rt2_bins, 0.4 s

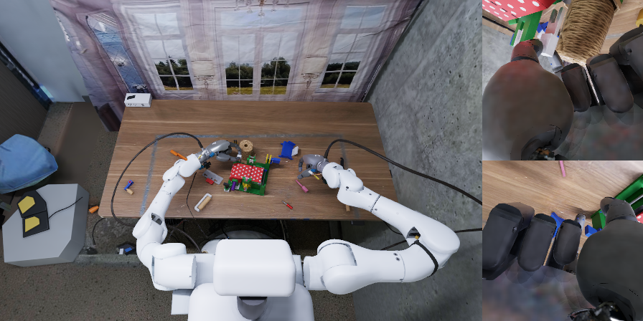R 460 -236 192, -14 16 -98, -95 26 18, 27, tips -65 -142 233, -61 -175 232, -26 -135 139, -12 -144 129, 5 -151 122. L 583 34 125, -13 -71 -69, 98 -20 2, 10, tips -64 158 216, -64 176 215, -32 147 125, -13 153 117, 9 153 118. Camera -107 31 1335, 48 0 -88, 1 -100 1

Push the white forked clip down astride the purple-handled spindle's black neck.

0 128 128 128 128 128 128 177 128 128 128 128 127 128 128 128 128 128 128 128 128 128 128 127 128 125 128 128 128 255 128 128 128 128 128 128 128 128 128 128 128 128 128 128 128
